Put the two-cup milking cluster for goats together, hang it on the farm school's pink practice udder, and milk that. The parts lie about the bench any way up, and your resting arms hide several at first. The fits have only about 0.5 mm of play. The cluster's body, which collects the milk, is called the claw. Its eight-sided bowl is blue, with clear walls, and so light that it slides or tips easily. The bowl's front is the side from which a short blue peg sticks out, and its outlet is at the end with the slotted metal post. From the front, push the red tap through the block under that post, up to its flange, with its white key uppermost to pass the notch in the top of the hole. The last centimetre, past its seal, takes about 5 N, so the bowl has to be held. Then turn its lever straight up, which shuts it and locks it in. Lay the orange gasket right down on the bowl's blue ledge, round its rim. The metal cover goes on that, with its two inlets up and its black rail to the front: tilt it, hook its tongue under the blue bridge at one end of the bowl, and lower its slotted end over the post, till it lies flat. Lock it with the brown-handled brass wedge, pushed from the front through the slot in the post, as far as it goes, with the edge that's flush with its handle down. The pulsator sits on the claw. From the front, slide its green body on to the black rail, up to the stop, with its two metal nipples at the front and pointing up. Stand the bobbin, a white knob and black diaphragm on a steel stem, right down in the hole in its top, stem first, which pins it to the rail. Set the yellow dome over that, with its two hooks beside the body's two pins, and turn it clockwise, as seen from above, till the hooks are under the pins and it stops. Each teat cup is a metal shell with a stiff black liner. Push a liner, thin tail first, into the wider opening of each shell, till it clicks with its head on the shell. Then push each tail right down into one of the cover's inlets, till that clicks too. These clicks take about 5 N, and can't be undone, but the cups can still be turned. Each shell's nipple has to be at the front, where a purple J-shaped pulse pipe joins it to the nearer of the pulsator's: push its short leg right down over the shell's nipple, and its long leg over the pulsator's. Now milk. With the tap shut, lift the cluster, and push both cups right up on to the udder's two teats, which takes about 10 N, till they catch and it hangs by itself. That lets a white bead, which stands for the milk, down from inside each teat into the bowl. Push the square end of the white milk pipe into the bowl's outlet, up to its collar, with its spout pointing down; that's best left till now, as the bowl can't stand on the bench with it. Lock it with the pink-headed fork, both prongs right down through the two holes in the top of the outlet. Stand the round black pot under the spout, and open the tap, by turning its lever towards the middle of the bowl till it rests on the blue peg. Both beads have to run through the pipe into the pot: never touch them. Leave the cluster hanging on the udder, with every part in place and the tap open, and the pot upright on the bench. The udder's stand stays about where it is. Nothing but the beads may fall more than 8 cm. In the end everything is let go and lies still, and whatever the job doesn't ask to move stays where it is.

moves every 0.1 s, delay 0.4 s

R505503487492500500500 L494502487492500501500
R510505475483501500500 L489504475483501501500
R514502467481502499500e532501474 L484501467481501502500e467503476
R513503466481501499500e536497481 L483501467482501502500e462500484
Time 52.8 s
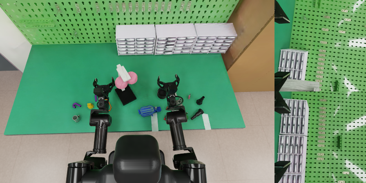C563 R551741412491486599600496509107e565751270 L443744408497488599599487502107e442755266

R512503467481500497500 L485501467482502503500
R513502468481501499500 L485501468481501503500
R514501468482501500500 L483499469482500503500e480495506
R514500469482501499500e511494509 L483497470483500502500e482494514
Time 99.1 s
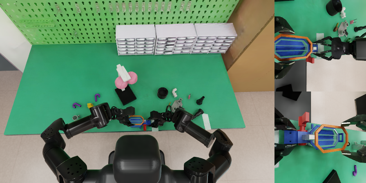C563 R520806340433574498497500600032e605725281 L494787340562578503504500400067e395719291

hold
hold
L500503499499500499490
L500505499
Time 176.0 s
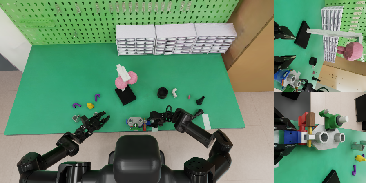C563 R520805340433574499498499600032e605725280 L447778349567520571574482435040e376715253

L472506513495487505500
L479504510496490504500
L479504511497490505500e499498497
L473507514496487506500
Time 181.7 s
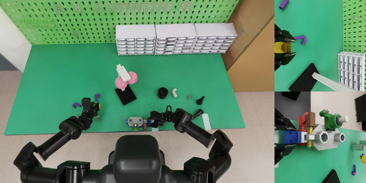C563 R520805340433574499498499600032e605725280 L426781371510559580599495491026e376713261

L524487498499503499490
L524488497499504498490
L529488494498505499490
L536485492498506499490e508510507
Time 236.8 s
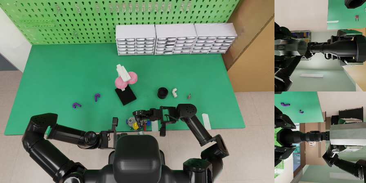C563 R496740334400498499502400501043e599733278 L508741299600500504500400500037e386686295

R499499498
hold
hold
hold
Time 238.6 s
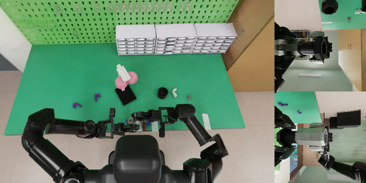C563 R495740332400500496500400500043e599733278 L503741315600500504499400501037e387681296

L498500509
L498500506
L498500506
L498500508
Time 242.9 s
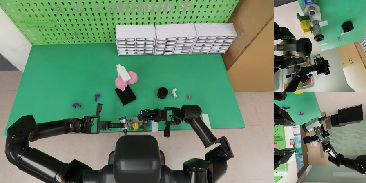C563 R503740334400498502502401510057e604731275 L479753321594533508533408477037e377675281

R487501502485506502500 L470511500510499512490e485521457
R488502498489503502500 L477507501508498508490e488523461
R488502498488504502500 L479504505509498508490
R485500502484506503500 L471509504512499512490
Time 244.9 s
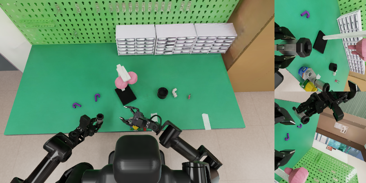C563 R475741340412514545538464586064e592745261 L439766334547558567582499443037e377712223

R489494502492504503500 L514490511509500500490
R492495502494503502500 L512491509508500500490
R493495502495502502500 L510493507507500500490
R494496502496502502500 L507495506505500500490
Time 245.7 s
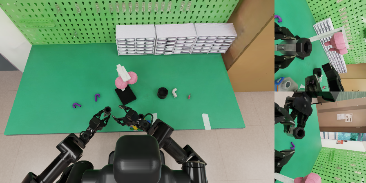C563 R466741341417525550550495586064e575751262 L452756345545532583582521447037e381721227

R497497502497502501500e499498508 L505496504503500500490
R497497501e502498507 L502497502
R500499502
hold
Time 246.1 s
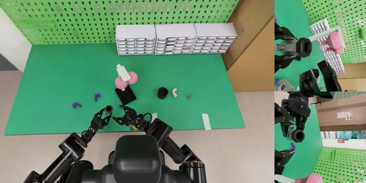C563 R465741341418527550552499585064e572752263 L454755347545528585582524448037e382723229

hold
R494503505
R488505508500499500500
R486503508
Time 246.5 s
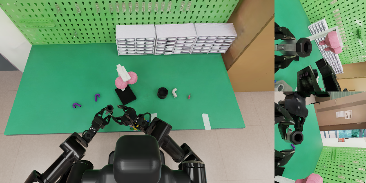C563 R464739341418527551553501585064e571752265 L455754348545526585582525449037e382724229

R489501506
R491500505e502496511
R492500504e504495512
R495501505
R494501504501500501500
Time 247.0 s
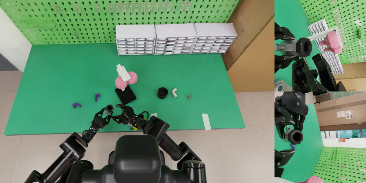C563 R461742344418527550553501585064e569751267 L455754348545526585582525449037e382724229

R493501504
R494501502e502496509
R496499501500499500467e503496508
R500500502500499499467
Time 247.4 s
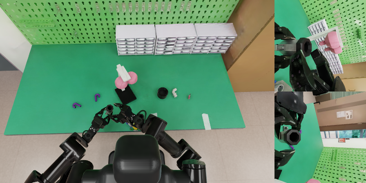C563 R458742345418527550552501585064e569750271 L455754348545526585582525449037e382724229

R500500501500500500476
R500500500500500500488
R500500500500500500488
R500500500500500500488
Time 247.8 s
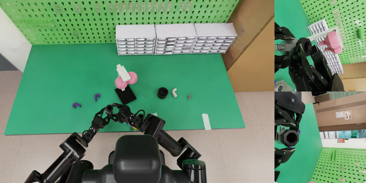C563 R456742346417526550552501585049e569750272 L455754348545526585582525449037e382724229

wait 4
L500500500500500500514
L500500500500500500514
L500500500500500500512
hold
hold
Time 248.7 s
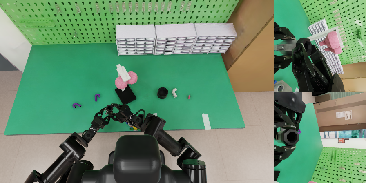C563 R456742346417526550552501585044e569749273 L455754348545526585582525449038e382724229

hold
hold
L493496488
L486492475
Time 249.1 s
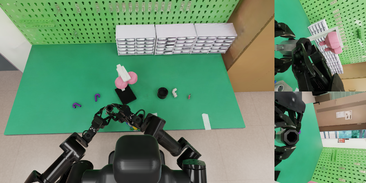C563 R456743346417526550552501585044e569750273 L455754348545526585582525449050e382723228

L487497475
R512494507500497499490 L494503486
R524489513500494498490e526485519 L498503495
R533484521502495497490e532481522
R534485521503494496490
R534487519502493496490
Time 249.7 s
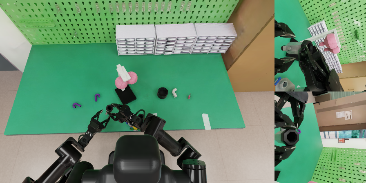C563 R457743346417527548551502586044e571749273 L451751341545526586582525449050e381718222

R535488519502493496490
R532491516502493496490 L500507486498507500500
R528496511501493496490 L500514473496513500500
R519498507500495497490 L497516477496509501500
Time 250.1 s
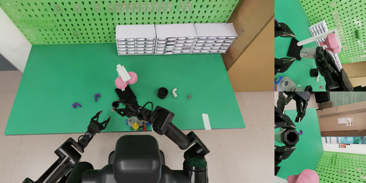C563 R467738351413529539541500591044e580743280 L451751340545526585582525449050e380716221

R519499506500495497490 L504522485495510501510
R521500504500492496490 L513529488494516500510
R517501506501496497490 L508521495496511501507
R513503503501497497490 L510519502497509501512
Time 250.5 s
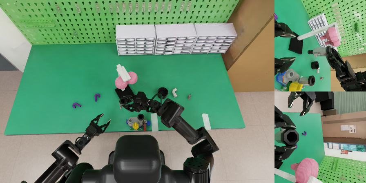C563 R478736355411533530531498595044e589736284 L451754334554528579576523440050e379713220

R511507496500494496490 L518524504496513500511
R512507498500495496490 L516523505496512500507
R509508496500495497490 L517520509497511500500
R508511493499494496490 L520524510497513500500
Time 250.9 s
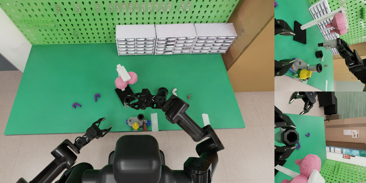C563 R484736356410537522522497597044e594731286 L455763330567533567565519426061e377712224

R507512493499495496490 L518522511497511500500
R505511491500496497490 L518522512497511500509
R502514488499495497490 L521524512497513500509
R501515487499495497490 L520523513497512499507
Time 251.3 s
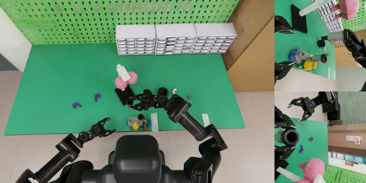C563 R488740353410541514513497599044e597729286 L463773331578537551549514414069e379719234

R499515487499496497490 L520522513497511499500
R498514486499497497490 L520524512497511500500
R497513486499496498490 L519521511497511500500
R498508491499497499490 L512512509498507500500
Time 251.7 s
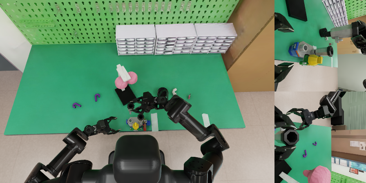C563 R489745349411545507506498600044e599728285 L471784333586539533532509406077e386731243

R499508494499499499490 L509509508499505500500
R498508493499499498490 L509511505499506500500
R498508492 L509511505498505500500
R498505494 L507509505498504500500
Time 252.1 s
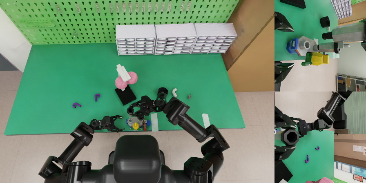C563 R488750344412548501501498600044e599728285 L478793336590540517517504402078e395740253

R499504496500499499490 L506506504499503500500
R499504496 L505506503500503500500
R499503496 L505505502499503500500
R499502496500499500490 L505506503499503500500
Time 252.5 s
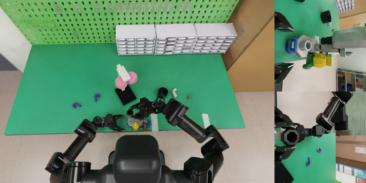C563 R488753342413549500500500600044e599728284 L481797338591541509510502400078e400742259

R499503496 L505505503499503500500
R499503498 L503504503
R500502499 L501501502
hold
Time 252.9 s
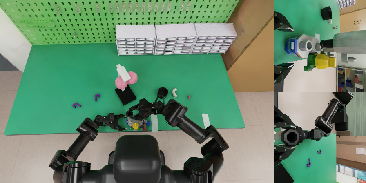C563 R487754340413550499498500600044e599729284 L483799338591541505505500400078e403744262

hold
hold
R500504500 L509504501
R500507500 L516507501
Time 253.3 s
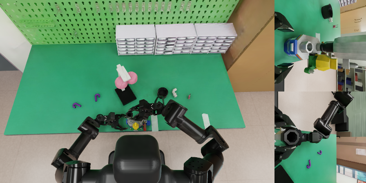C563 R487755339413550498498500600044e599729284 L484801339591541503503500400078e406745264

R500508500 L518507501
R500507500 L513506501
R500506500 L511505501
R500505500 L509504501
R500504500 L508503501
R499503500 L506502501
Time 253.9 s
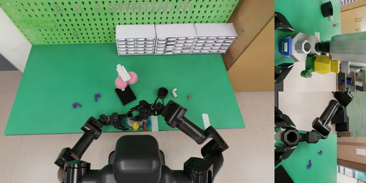C563 R487757339414550498498500600044e599730283 L489803339591541502503500400078e409746265

R499505500 L503501501501500500465
R499507500 L501500501501500500465
R499508499 L500500501500500500475
R499504499 L500500500500500500488
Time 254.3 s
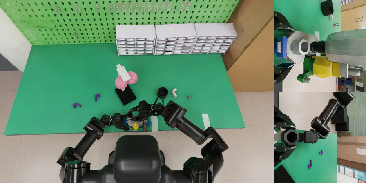C563 R487759339414550498498500600044e599730283 L493805339591541502503500400078e411747266

L500500501500500500488
L500500501500500500488
hold
hold
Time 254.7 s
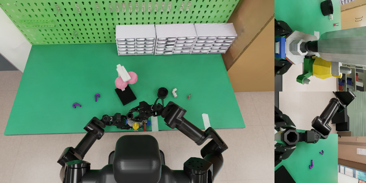C563 R487761339414550499498500600044e598730282 L493805339591541502503500400056e411747267

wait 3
R501502500
R502504500500499502490
R502506500
R503508501
R501507500
R500507499
